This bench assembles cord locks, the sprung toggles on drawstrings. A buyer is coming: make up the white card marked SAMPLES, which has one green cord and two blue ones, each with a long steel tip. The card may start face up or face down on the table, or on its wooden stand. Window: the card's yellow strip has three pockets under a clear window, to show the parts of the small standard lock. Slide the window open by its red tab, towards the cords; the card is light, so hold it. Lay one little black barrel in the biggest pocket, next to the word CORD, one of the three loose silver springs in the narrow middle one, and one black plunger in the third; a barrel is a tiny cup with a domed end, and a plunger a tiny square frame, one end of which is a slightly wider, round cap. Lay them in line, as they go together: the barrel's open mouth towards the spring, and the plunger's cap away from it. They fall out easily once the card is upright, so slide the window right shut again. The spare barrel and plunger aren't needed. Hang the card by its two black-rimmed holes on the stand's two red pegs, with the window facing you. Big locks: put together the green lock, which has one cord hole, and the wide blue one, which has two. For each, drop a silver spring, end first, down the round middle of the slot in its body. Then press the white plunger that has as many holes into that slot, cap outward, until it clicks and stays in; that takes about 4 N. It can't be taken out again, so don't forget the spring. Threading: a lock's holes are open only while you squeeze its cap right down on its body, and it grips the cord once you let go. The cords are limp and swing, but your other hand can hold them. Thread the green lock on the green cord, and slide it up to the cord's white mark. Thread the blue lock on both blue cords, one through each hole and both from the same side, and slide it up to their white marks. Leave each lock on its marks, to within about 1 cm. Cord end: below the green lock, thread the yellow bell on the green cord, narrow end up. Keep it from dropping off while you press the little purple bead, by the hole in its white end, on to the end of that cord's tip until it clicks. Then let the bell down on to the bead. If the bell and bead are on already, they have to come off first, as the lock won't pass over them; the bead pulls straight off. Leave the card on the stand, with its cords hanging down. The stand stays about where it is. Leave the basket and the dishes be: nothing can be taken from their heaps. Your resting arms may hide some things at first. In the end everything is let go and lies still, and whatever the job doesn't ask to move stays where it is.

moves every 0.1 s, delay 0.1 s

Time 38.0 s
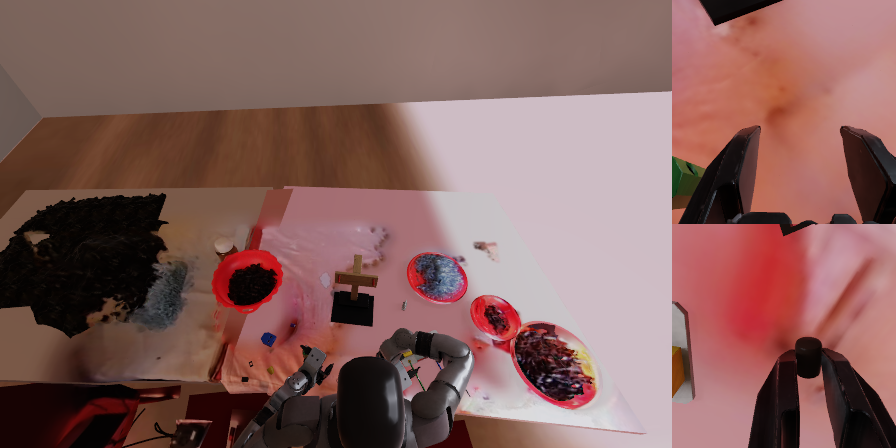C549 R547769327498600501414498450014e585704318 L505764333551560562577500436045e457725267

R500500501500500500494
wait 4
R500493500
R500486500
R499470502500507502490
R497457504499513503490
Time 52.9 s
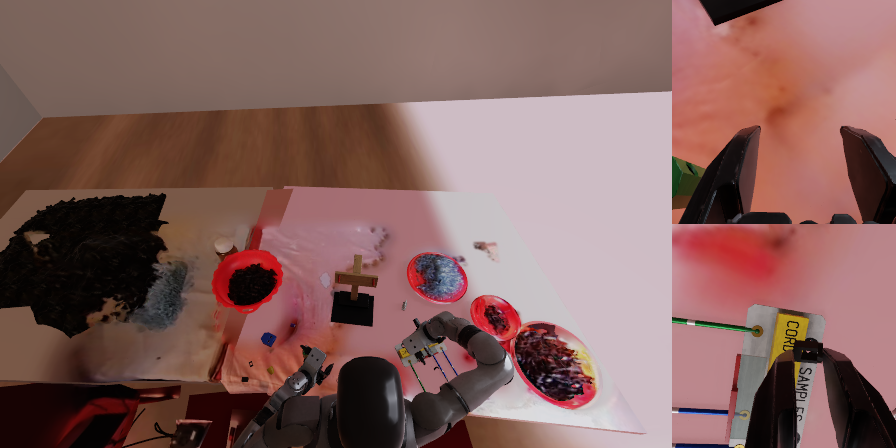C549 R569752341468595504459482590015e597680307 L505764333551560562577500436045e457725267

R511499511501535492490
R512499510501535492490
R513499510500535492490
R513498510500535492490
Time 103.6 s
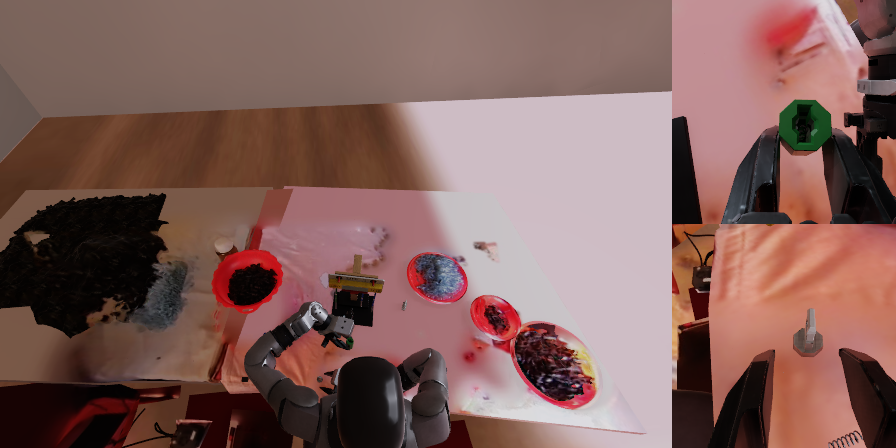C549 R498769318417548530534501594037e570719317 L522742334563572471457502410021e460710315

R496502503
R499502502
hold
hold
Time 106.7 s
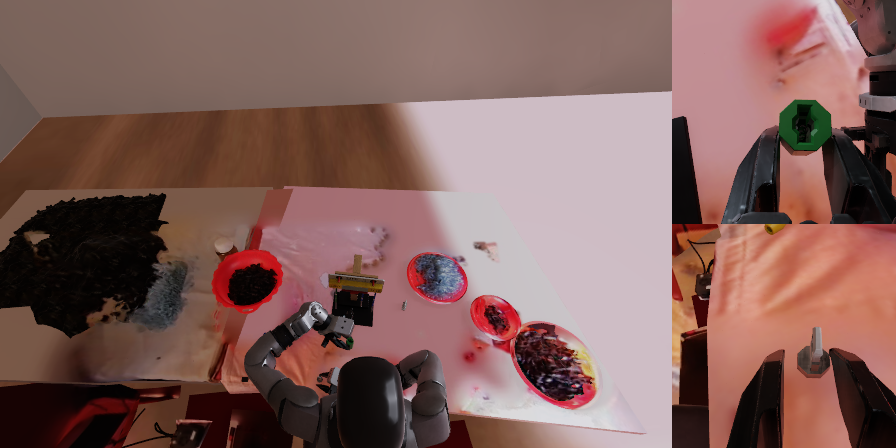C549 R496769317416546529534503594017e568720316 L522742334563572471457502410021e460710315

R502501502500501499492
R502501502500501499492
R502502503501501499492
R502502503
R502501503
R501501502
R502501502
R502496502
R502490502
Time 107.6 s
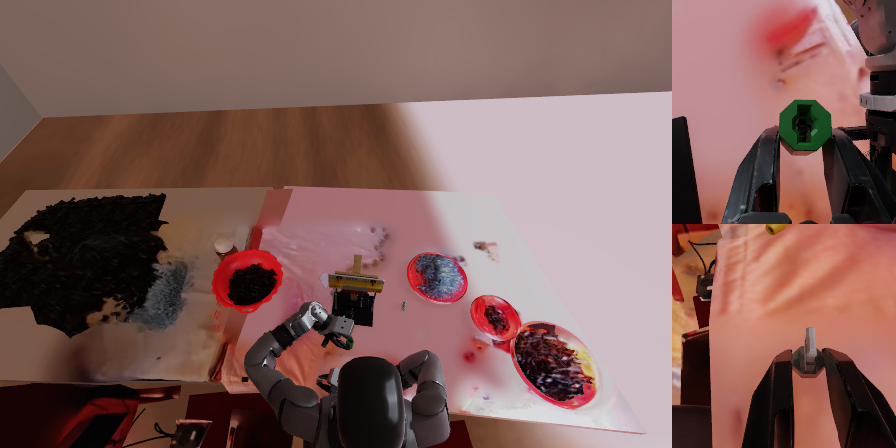C549 R496769318416546529534503594017e570719317 L522742334563572471457502410021e460710315

R511475503504499500490
R518460503507496502490
R531450500515490507490
R541449497522485510490
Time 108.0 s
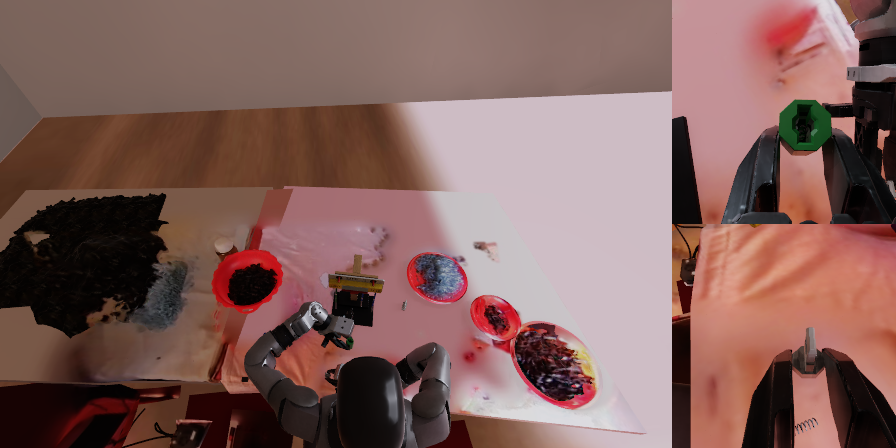C549 R506762321419548532531490594017e577711318 L522742334563572471457502410021e460710315

R546450496527483512490
R544449494528481513490
R543452494529481513490e539472471
R543454495529481513490e531478470 Le498494501
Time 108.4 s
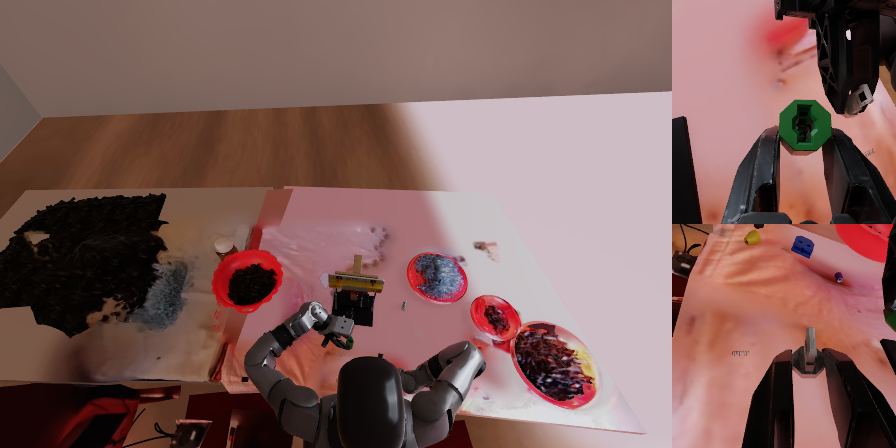C549 R526749325411531533519459589017e591699313 L522742334563572471457502410021e460710315

R541457497531483513490 Le498494501
R537457497531484514490
R535460498531487514490 L500502498
R535462501531489514490
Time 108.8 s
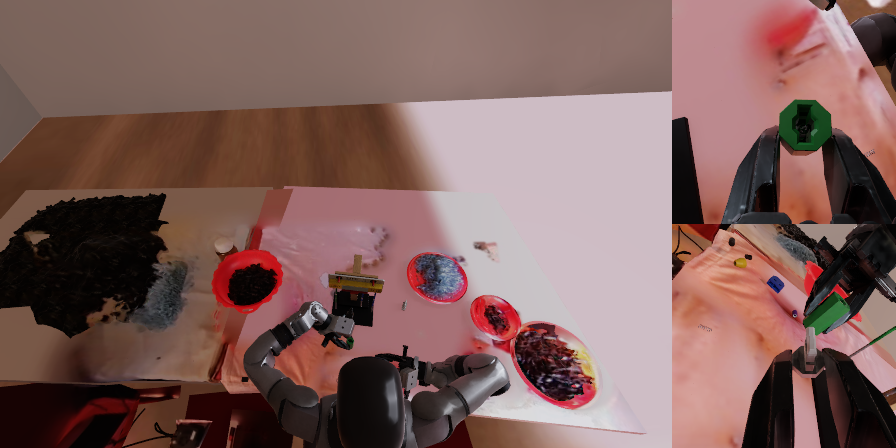C549 R541736326404508528514429569017e599694305 L522742334563572471457502410021e460708316

R530466503531491513490
R527469505531493513490
R521472506532496513490
R517476507533498512490
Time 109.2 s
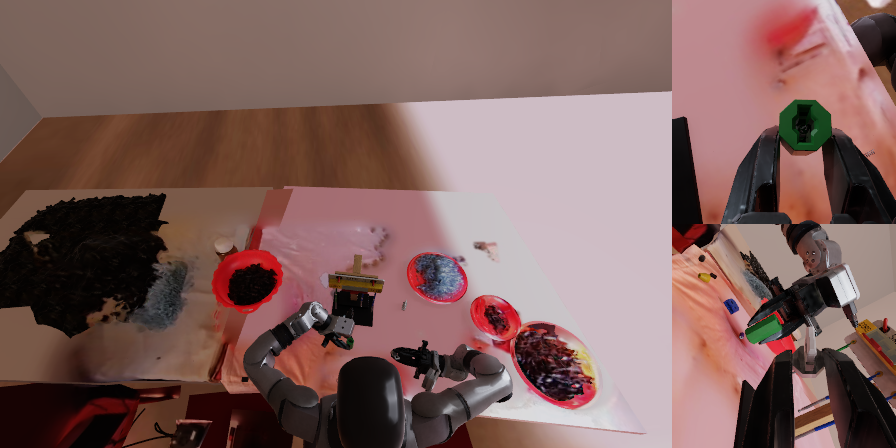C549 R551726328403485519522410538017e600697301 L522742334563572471457502410021e460708316

R509479508532500512490
R504479511533502512490
R497478515535504511490
R494477518537507510490
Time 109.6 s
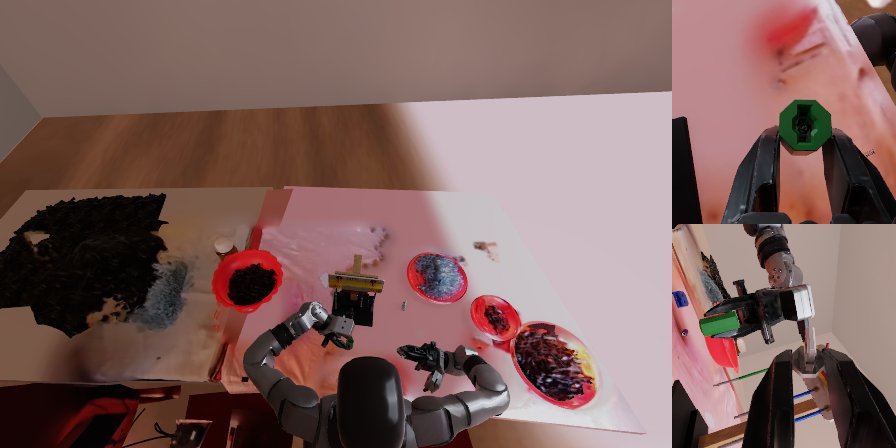C549 R553722330407465513535407504017e600706297 L522742334563572471457502410021e460708316

R487482517536509508490
R483488514534511508490
R475493513533512505490
R469495512533513504490
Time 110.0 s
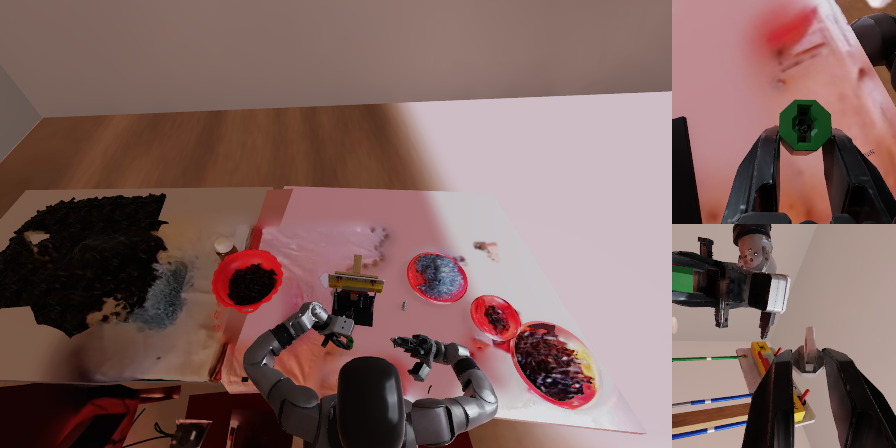C549 R547719335412454508540417461017e596715296 L522742334563572471457502410021e460708316

R462498511532514502490
R458500512532515500490
R450504512531516497490
R446506513530517494490
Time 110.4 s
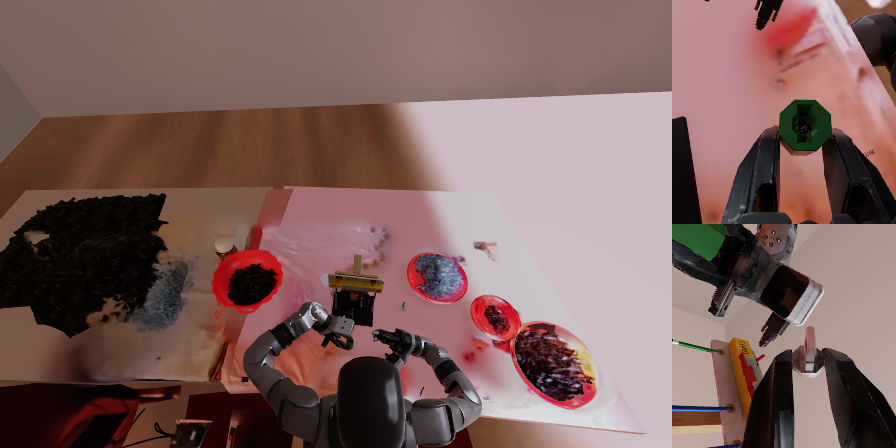C549 R532720339413452507528438427017e589723297 L522742334563572471457502410021e460708316

R452510507523513493490 Le498495501
R461513503517510493490 Le498495501
R478512499509505496490
R489508496504501498490e497498506
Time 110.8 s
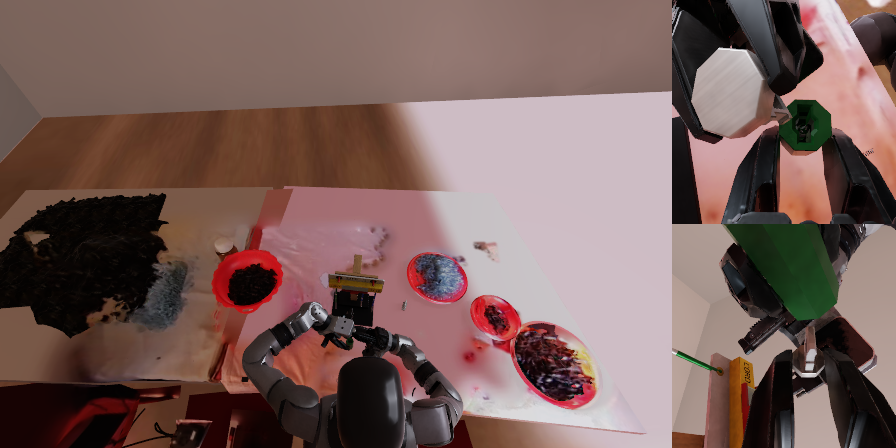C549 R518725341410457510511455411017e582728298 L522743334563572471457501410021e460707316

R497503497e503495506
R498498498
R497496499499498502490 L493499494497494499490
R498495500 L487499487494490499490
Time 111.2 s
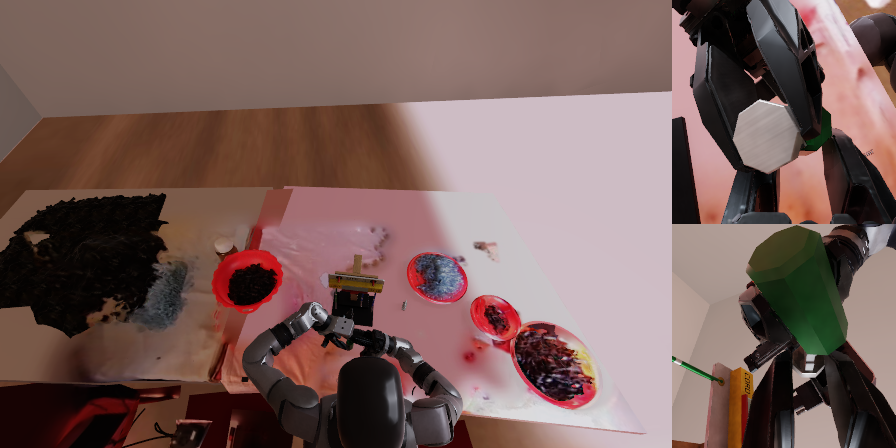C549 R518727340410458510510456411017e581728299 L521743334564572472459501409021e458707314

R498495500 L484498480489484499490
R497494500 L486497478486481499490
R497494500e503494508 L492497484484479500490
R497494500e503493509 L500496492483479500490
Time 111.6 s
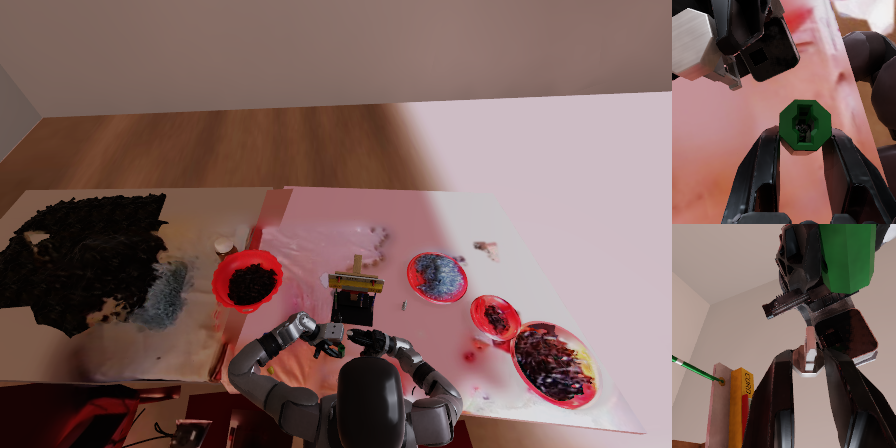C549 R518727340410458510510457410017e581728300 L515743327569568476480486403021e453705308

R497496499498498502490 L512497503482480501490
R498496499498499502490 L516500510480481503490
R498496500 L517501513483485504490
R498495500 L512503512486488505490
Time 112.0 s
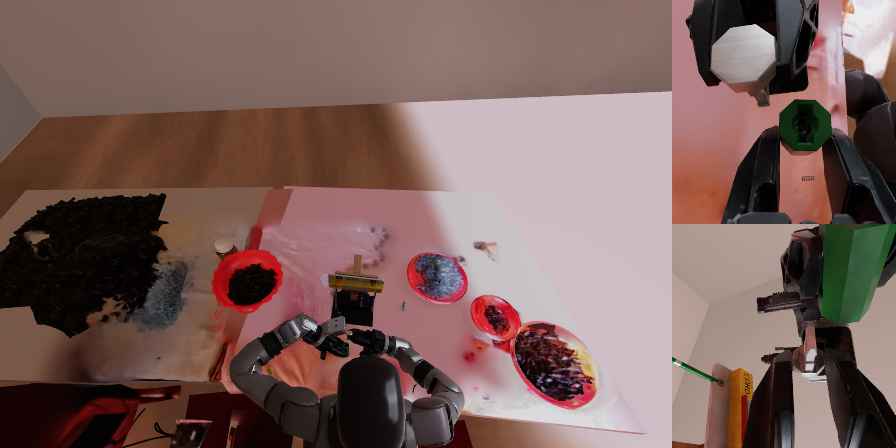C549 R518727341410458510510457410017e582726301 L521741331573565479502467406021e454706310

R498495499 L507503506492494503490
R498495499e501496505 L501503501496497502490
R498495499e501496505 L499502499
R497495500
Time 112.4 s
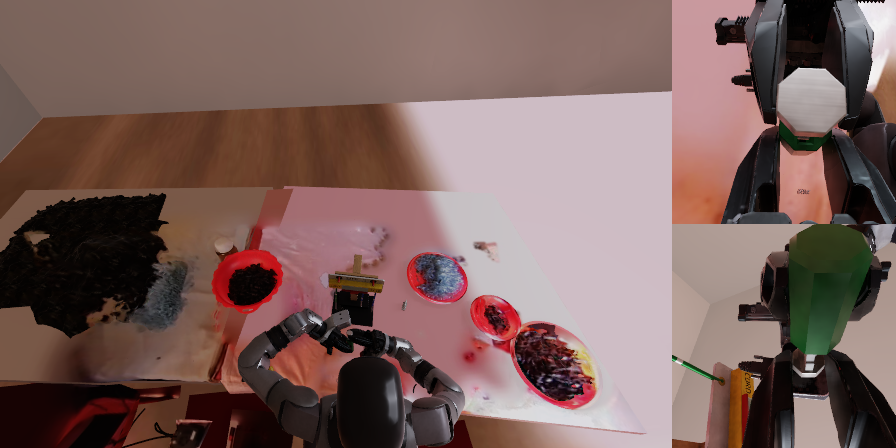C549 R518727340410459510510457410017e582726301 L523741333573565479508462408021e457707314

R497494500499498502490
R497494500
R497494500
R497494500
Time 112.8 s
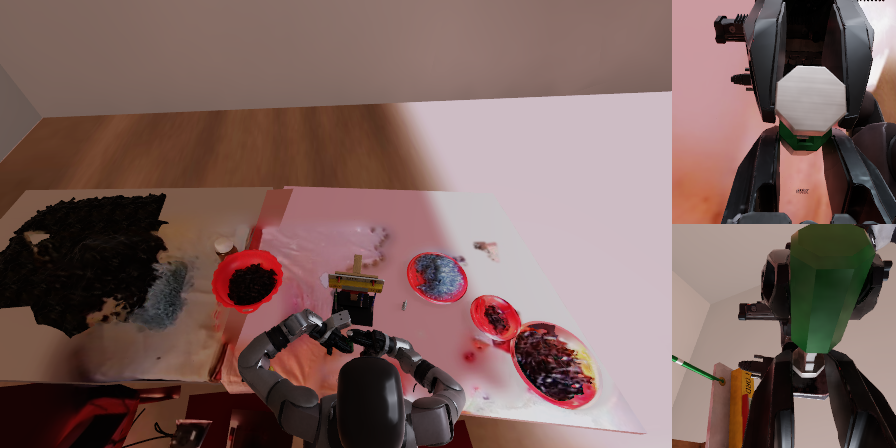C549 R518727340410458510510456411017e583726302 L523742332573565479508461408021e457707314

R497494500
R497494500
R497494500
R498495499
R499497500
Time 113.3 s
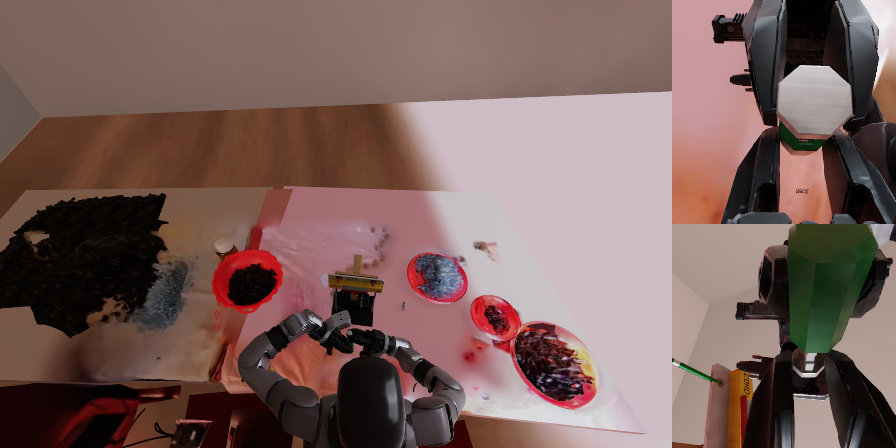C549 R518726340410458509511456411017e582725302 L523742332573565479508461408021e457707313

R499498500
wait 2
R500500500
R501501500501498500490
R501502500
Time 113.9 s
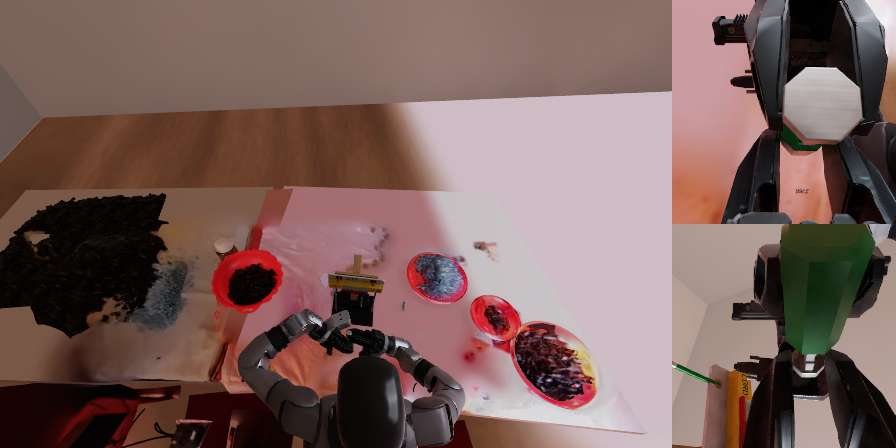C549 R518726340410457508512456411017e582725302 L523742332573565479508461408021e457707313

R502503500501498499490
hold
hold
hold
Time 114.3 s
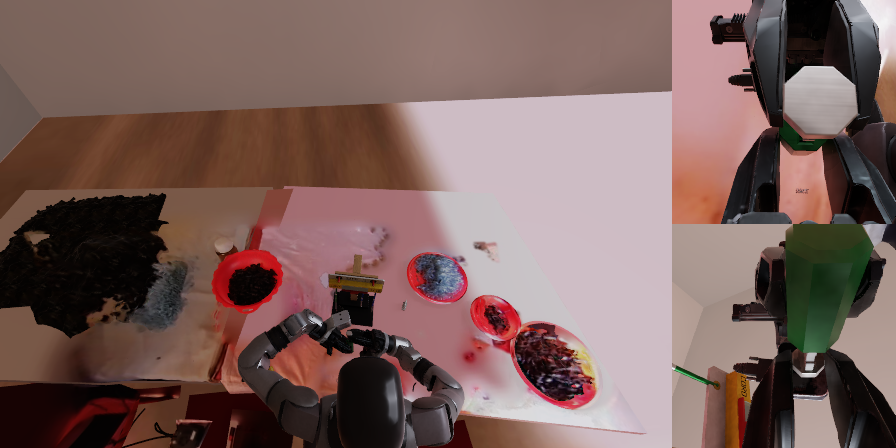C549 R518726340410457507514457411017e582725303 L523742332573565479508461408021e457707313

hold
R500501500
R500502499
R500504498
R500505497
R500507496
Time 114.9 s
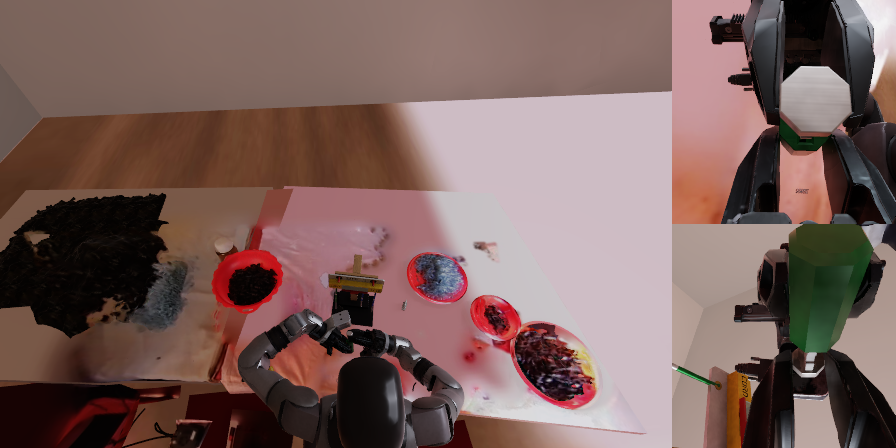C549 R518727340410458507514457411017e582726303 L523742332573565479508461408021e457707313

R500507496
R499506496
R499505496
R499505497
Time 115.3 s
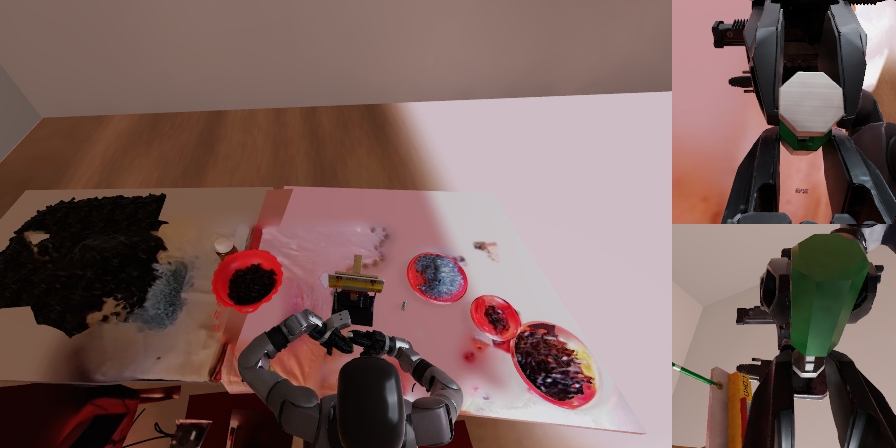C549 R518728339410457507514457411017e581726302 L523742332573565479508461408021e457707313

R499504498e501498502
R500504498e502498502
R500502499
hold
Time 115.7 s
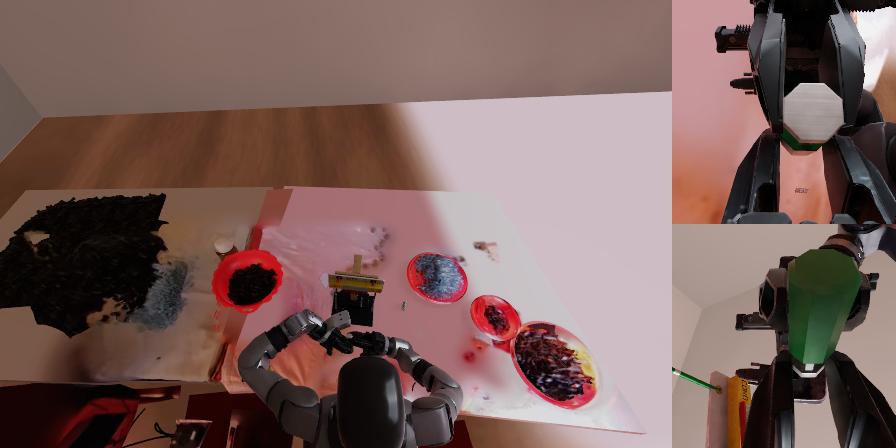C549 R518729339410458506514457411017e581726303 L523742332572565479508461408021e457707313

hold
hold
R500501500500501499540
R500501500500500499540
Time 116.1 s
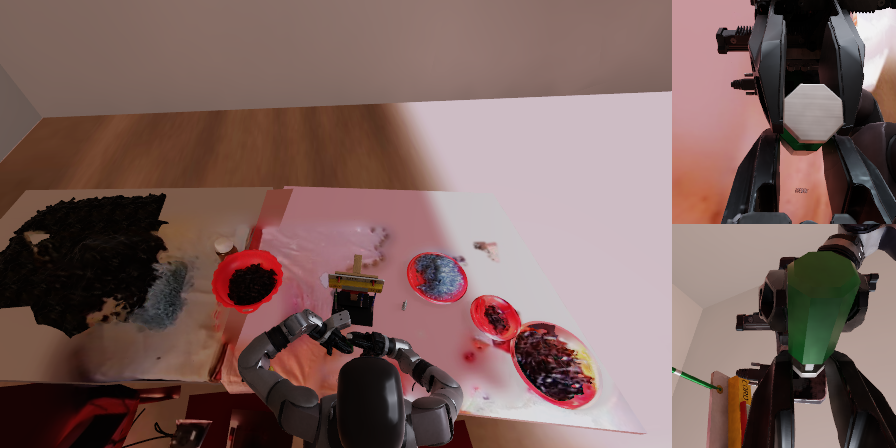C549 R518729339409458507513457411027e581726303 L523742332573565479508461408021e457707313

R500500499500500500540
R500500498500500500535
R500500499500500500521
R500500499500500500509
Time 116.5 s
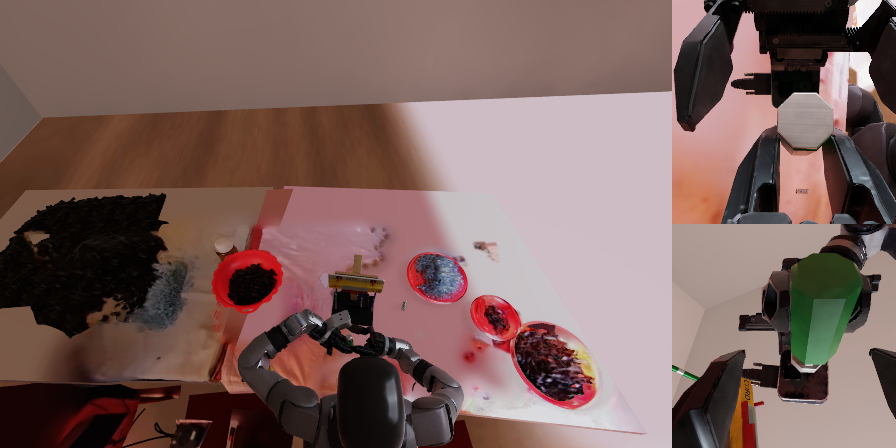C549 R518729339409458507513457411080e582726303 L523742332573565479508461408021e457707313

hold
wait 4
R506500500
R512499502
R523501499495500500500
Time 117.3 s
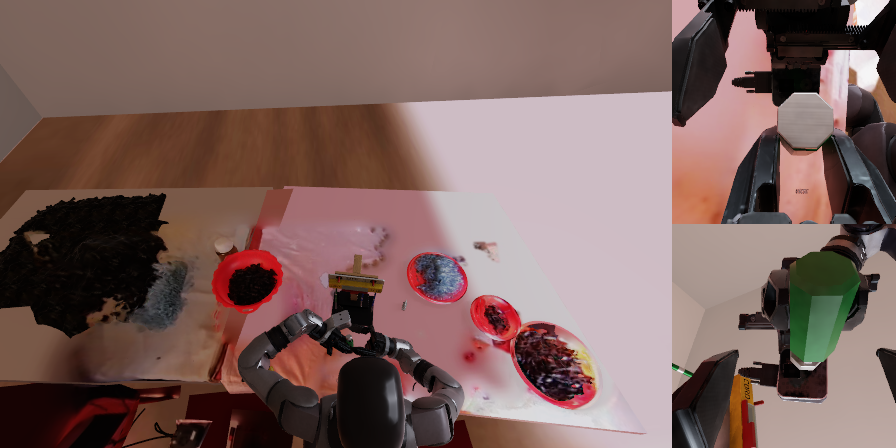C549 R520729339409459506513457410081e583725302 L523742332573565479508461408021e457707313

R532503497489500500500
R529503491479499499500
R521501487472498498500
R513501486468497497500
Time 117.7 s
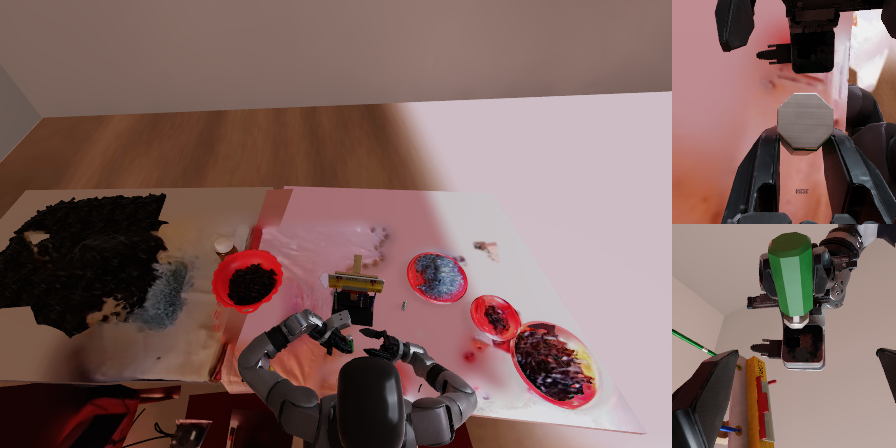C549 R530731337408464515511440421081e590721298 L523742332573565479508461408021e457707313

R509502485467496498500
R506503487466497498500
R505504489466498497500
R501504492466498497500
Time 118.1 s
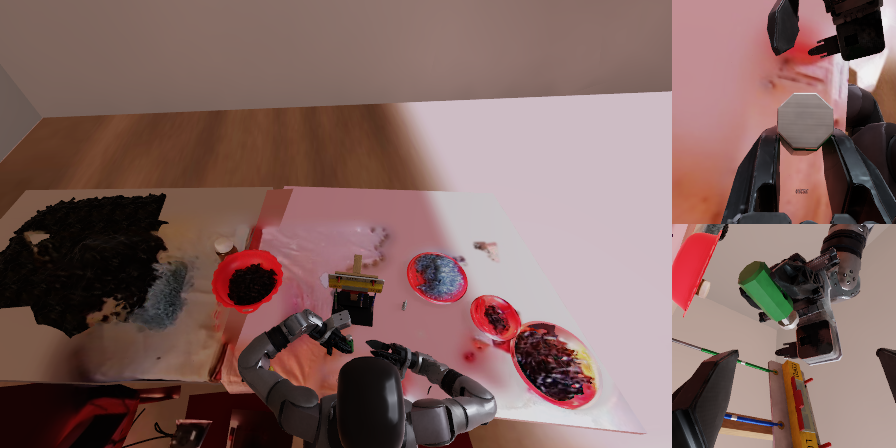C549 R534733333406477524509414450081e597714294 L523742332573565479508461408021e457707313

R499505494465497497500
R496504497465497497500
R495504499465498496500
R491504501465498496500
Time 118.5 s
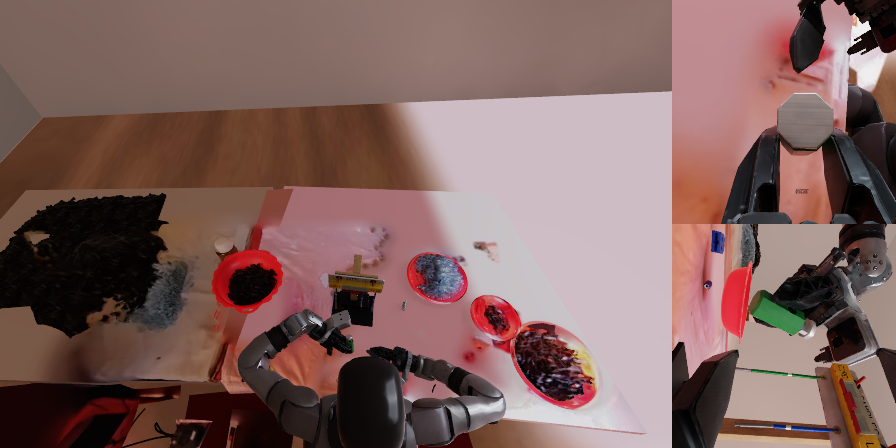C549 R533735332404492527504401488081e600709295 L523742332573565479508461408021e457707313

R489504503465498496500
R487504505466498497500
R486504507467499497500
R488504507474499498500
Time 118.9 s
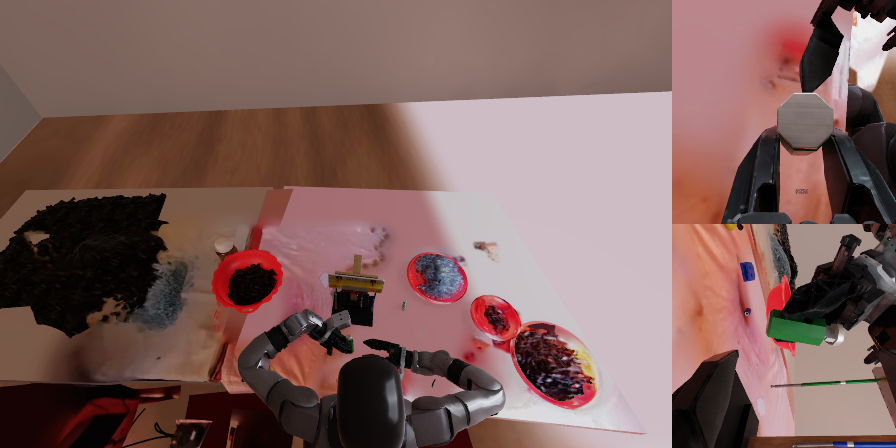C549 R528738334403509524498404527081e599707299 L523742332573565479508461408021e457707313

R491502507480500499500
R496501504489501500500
R499499503495501500500
R500499502
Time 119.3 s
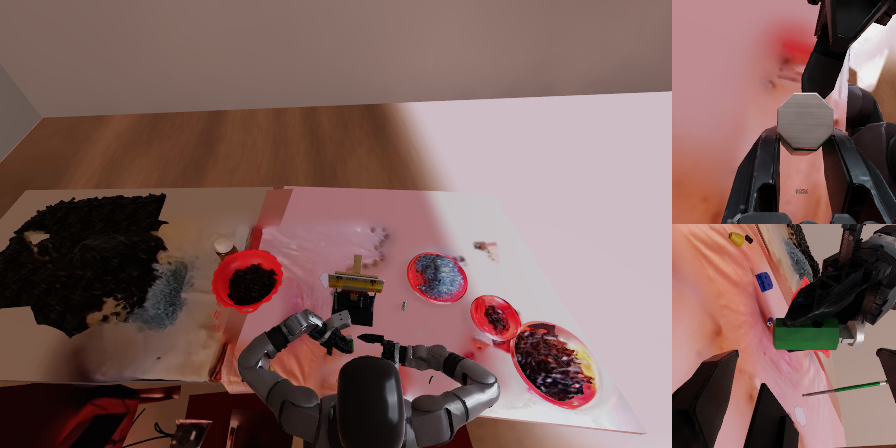C549 R526739335404514522497410543081e598707302 L523742332573565479508461408021e457707313

R500498502
R500498502
R500498502
R500497502
R500497502
R500498502
R501498503
R501498503
R501498503
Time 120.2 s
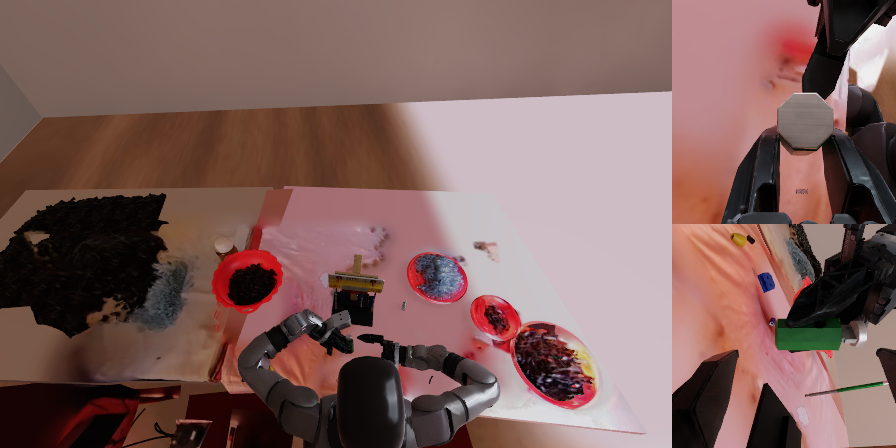C549 R526739334404515522496410543081e598707302 L523742332573565479508461408021e457707313

R500497502
R500497502
R493497504
R486497506
R481497507
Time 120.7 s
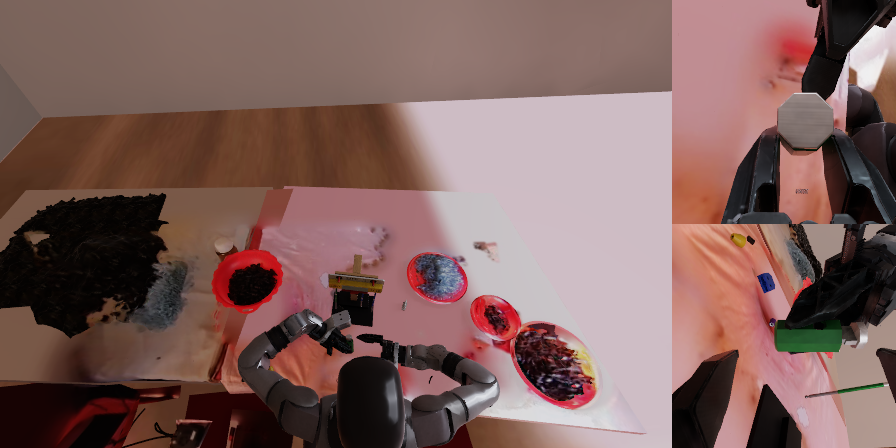C549 R524739335403515522496410543081e597708303 L523742332573565479508461408021e457707313

R480498507
R485498506
R489498505
R495498504
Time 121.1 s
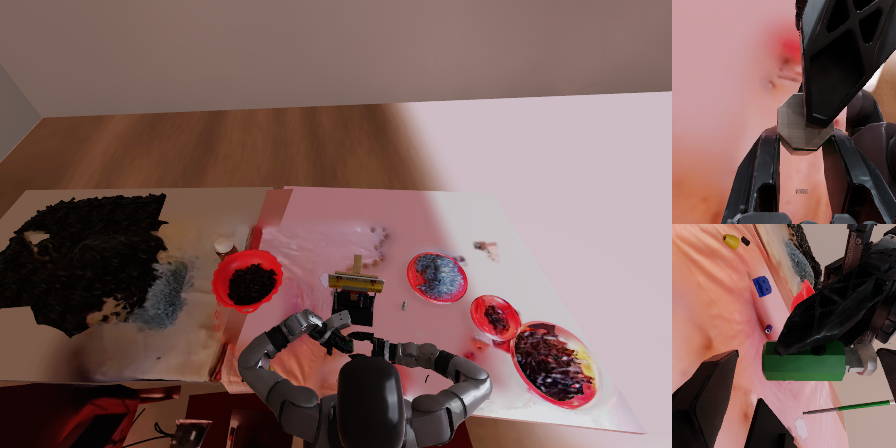C549 R518739336404515522496410543081e595710305 L523742332573565479508461408021e457707313

R497498503
R499497502
R499497502
R499497503
R500497503
R500497502
R500498502
R500498502
R500498502
R500497502
R500497502
R500498502
R500498502500501501460
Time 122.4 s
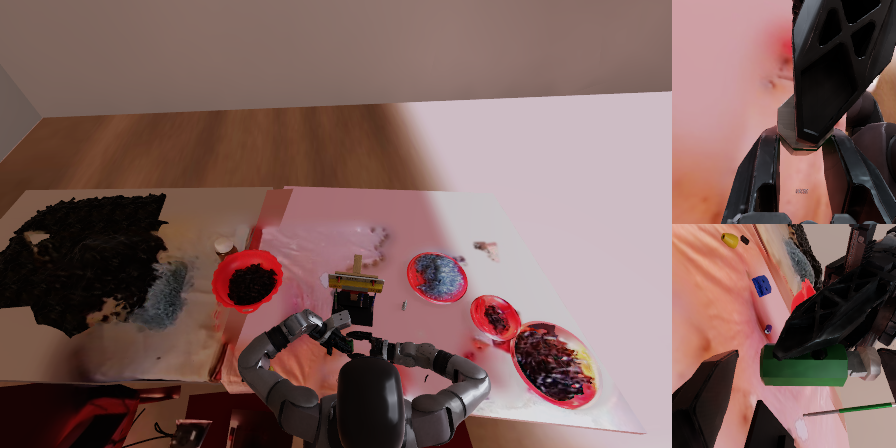C549 R517739336404515522496410543081e594710305 L523742332573565479508461408021e457707313

R500498502500501501460
R500498502500500500470
R500498502500500500485
R499497502500501501489
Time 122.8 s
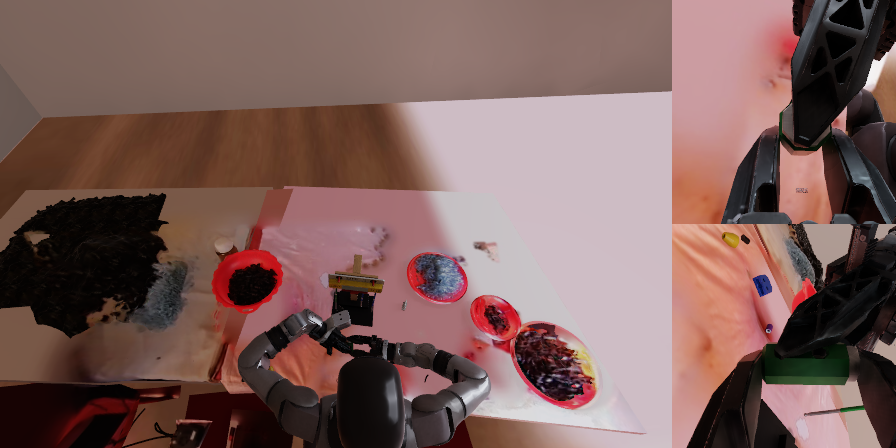C549 R518739337404515522496410543049e594710305 L523742332572566479508461408021e457707314

R499497502500501501489
R499497502500500501489
R499497502
R500497502
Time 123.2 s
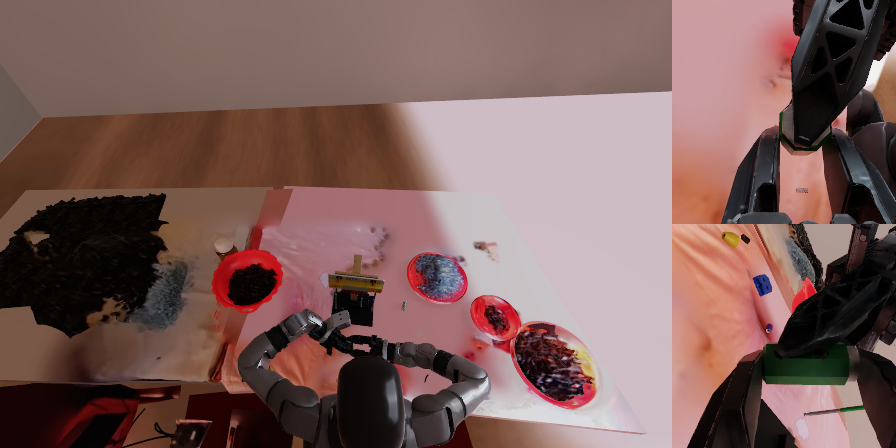C549 R518739337404515522496410543049e594710305 L523742332573566479508461408021e457707313

R499497502
R499497502
R499497502
R499497502
R499497502
R499497502
R499497502
R499497502
R499497502
R499497502
R499497502
R499497502e500512491
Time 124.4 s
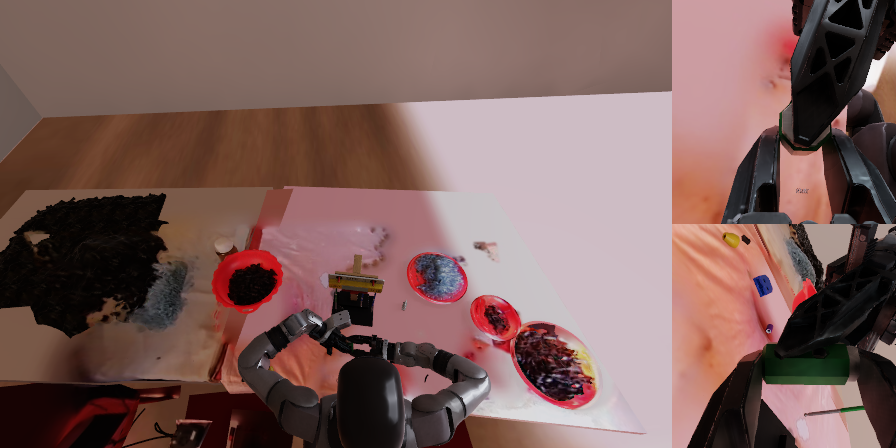C549 R518739337404515522496410544049e594711304 L523742332573565479508461408021e457707313

R499497501e498523481
R500497502e495531475
R501495504503501500490e490530476 L502498502
R501495505503501500490e486530478 L502498502
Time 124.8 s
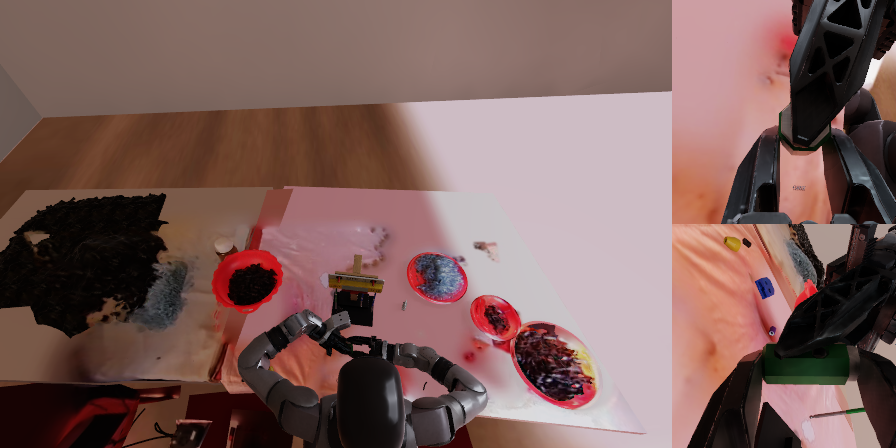C549 R517740336404515522496411546049e592719298 L522742332572566478508460409021e457707313

R501495505503501500490e481528480 L502498502
R501495504503500500490e484520486 L501499502
R502496504 L501499501
R501496503
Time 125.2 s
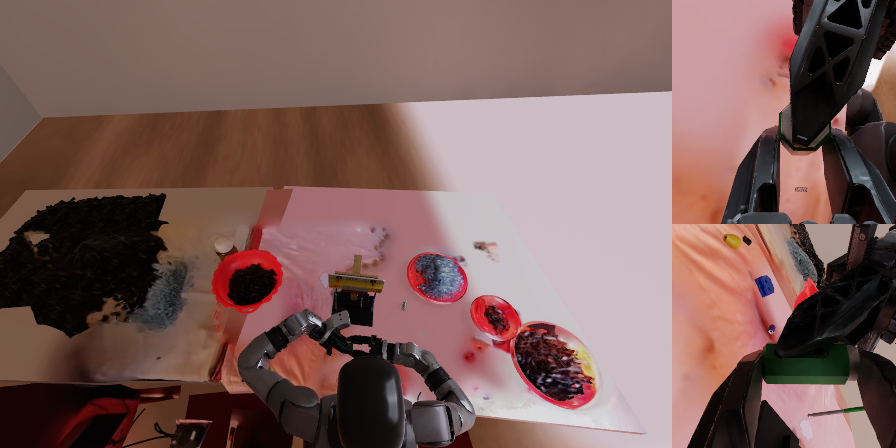C549 R518739337404516522495410544049e587727292 L523742333573565479508461408021e457707313

R500497501
R499497501
R499497501
R499497501
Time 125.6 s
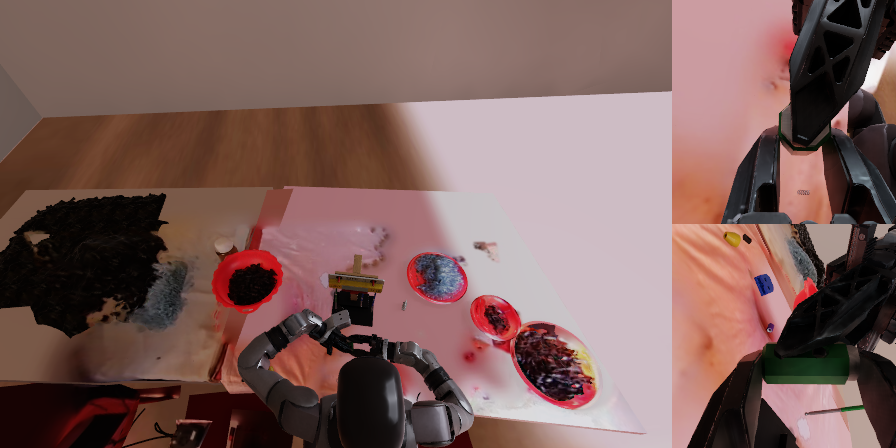C549 R518739337404516522495410544049e587727292 L523742333573565479508462408021e457707313

R499497501
R499497501
R499497500
R499497500
R499498501
R499498501
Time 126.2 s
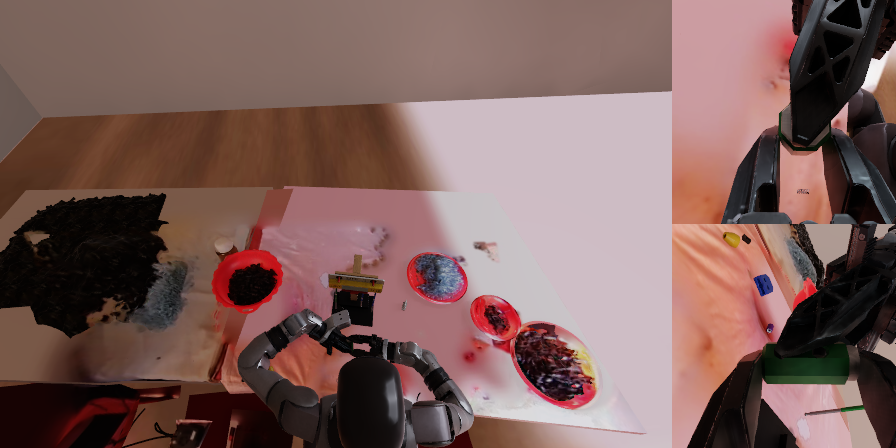C549 R518739337404516522495410544049e587727292 L523742333573565479508461408021e458708313

R499498501
R500498501 Le505514499
R500498501 Le511528497
R499497501 Le517536496
R499496501 L498498501e521534496
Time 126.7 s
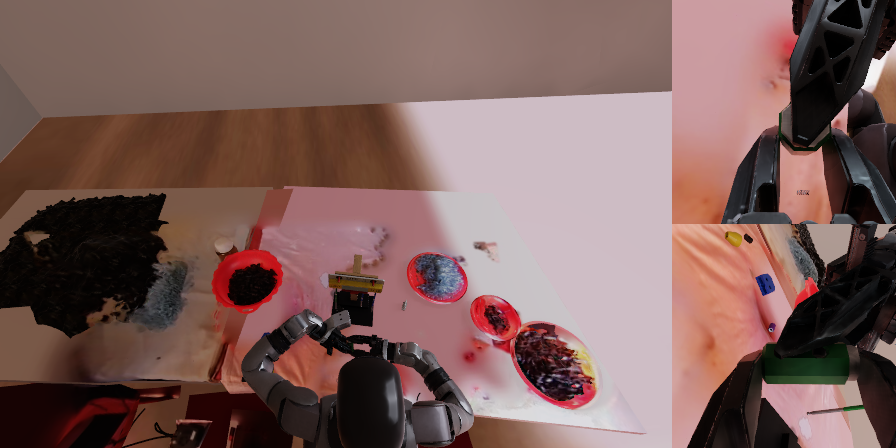C549 R518740337404516522495411544049e587727292 L523742332573565479508461408021e461714312

R499495501 L497498502e523531496
R498495501 L498498502e522525496
R498495501 L498499502
R498496501 L498499501
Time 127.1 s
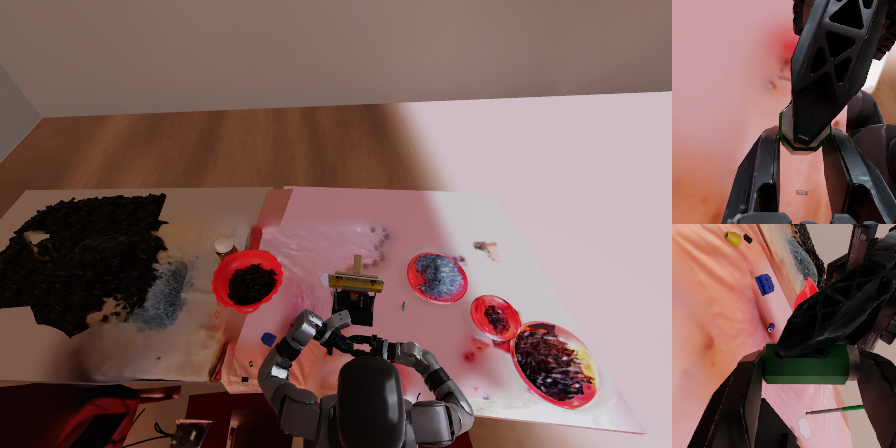C549 R518739337404516522495410544049e587727292 L523742333573565479509460409021e467723311

R498497500
R499498500
R499498501
R499498501
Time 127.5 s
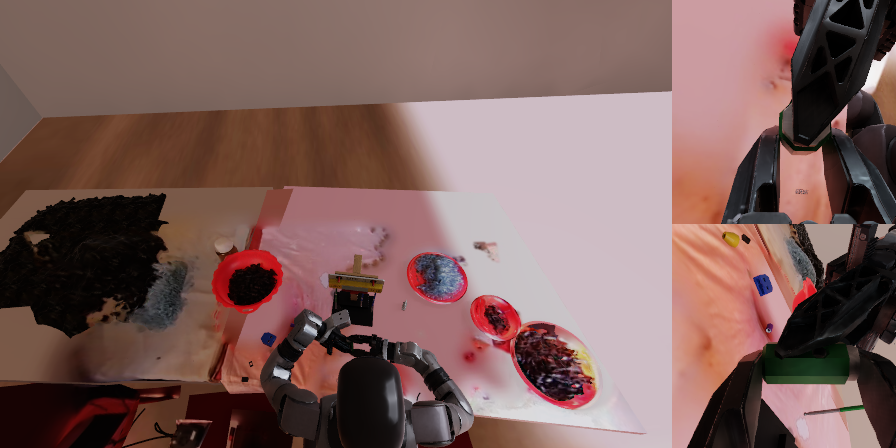C549 R518739337404516522495410544049e587727292 L523741333573565479509461408021e468724311

R499498501
R499498501
R499498501
R499498501
hold
R499498500
hold
L500501500500501500521
R499498500 L500501500500501500521
R500502498 L500501500499500500514
R501505496 L499501502
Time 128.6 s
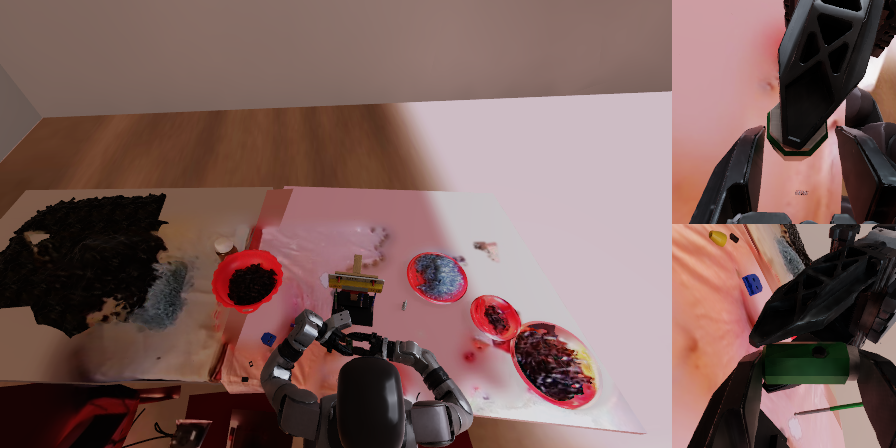C549 R517737338404512524499410543049e587727293 L523741332573565478506461408041e468725311

R501506496 L498501502
R501505496 L498501502
R502506496 L498500502
R502506496 L498500502
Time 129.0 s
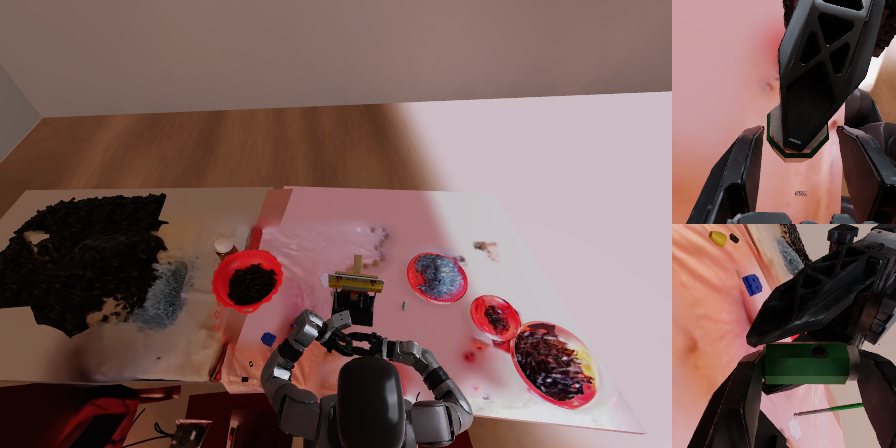C549 R517737338404512523499410543049e587727293 L523741332573564477506461408041e467724311

R502506496 L498500502
R501506496 L492495504
R502506496 L486490506
R501505497 L471485503501495501500
R501505497 L460483499502493501500
R501505497 L447487491504489502500e459482465
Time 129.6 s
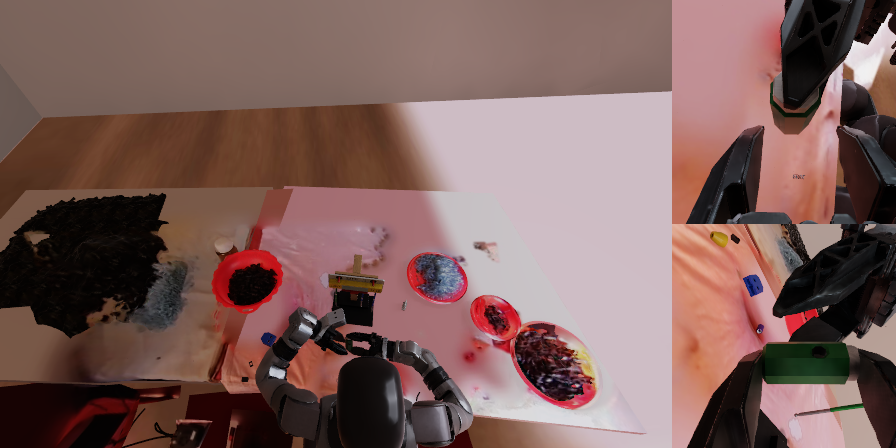C549 R517737338404513523498410543049e587727292 L515738331573566479510460409041e462721307

R501505497 L442491486506486502500e459482450
R505505494495502503490 L442493501509481503500
R508505492490503508490 L448490522513479503500
R512504491484506514490 L462490535512481503500
